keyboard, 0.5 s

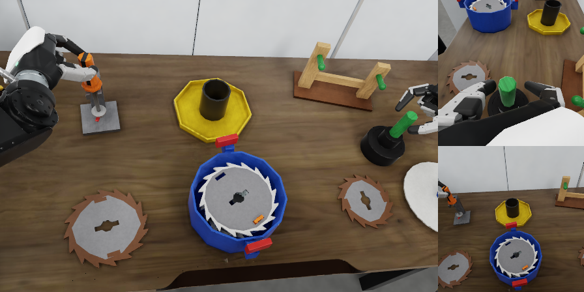R 497 591 478, -79 59 -19, -23 0 97, 42, tips -5 109 185, -5 171 180, -14 122 115, -33 124 111, -52 127 109. L -169 534 493, 65 56 50, -57 -7 82, 24, tips 9 121 179, 7 164 176, 17 124 114, 36 124 110, 55 128 108. Camera 724, 12 84 53, 99 -14 0

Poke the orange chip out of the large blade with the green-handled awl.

R> d1 f7 z8 L> a2 s1 x24
